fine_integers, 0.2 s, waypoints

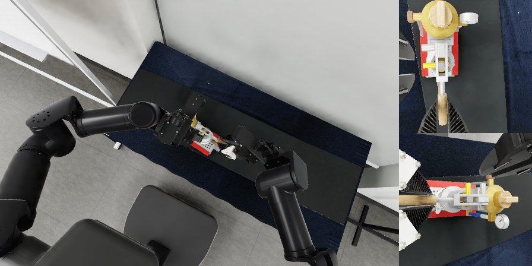R 501 -69 189, 8 55 -83, 99 -13 1, 18. L 465 31 264, 26 -19 -95, -14 -98 16, 20. Camera 273 -83 1174, 22 12 -97, 45 -89 -1
50076,-6933,18877,-20205,-17846,-6233,1807,46494,3105,26363,29341,-1737,4028,2009

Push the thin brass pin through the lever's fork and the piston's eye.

49299,-7042,18924,-20512,-18188,-5422,0,46466,3108,26362,29352,-1735,4002,2102
